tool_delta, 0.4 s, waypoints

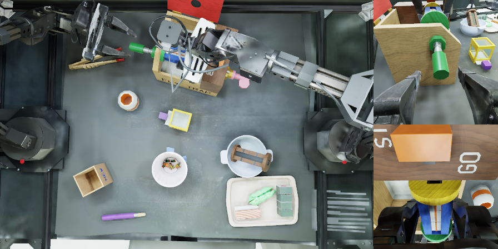R -10 763 232, -43 89 15, -30 1 -95, 38. L -159 782 272, 94 18 -27, -28 -1 -96, 50. Camera 910, 0 100 6, 100 0 0

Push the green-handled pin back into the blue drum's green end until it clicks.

R508501513499503500482 L505502516500500501499
